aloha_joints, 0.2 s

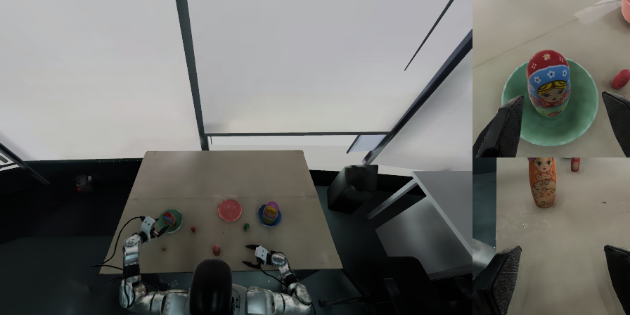R joints -6 -58 33 8 42 -26 55, 207 -116 41, 26 93 -27, 96 -27 -2, 68. L joints -15 69 14 15 -37 29 -54, 332 301 132, 75 -45 -48, -52 -85 0, 63. Camera -46 -45 1077, 65 -2 -76, -1 -100 2
[-0.255, 1.211, 0.236, 0.269, -0.649, 0.504, -0.944, 0.77, -0.101, -1.015, 0.572, 0.131, 0.738, -0.462, 0.957, 0.83]

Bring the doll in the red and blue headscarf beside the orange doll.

[-0.282, 1.218, 0.220, 0.310, -0.637, 0.509, -0.934, 0.79, -0.101, -1.015, 0.572, 0.131, 0.738, -0.462, 0.957, 0.83]
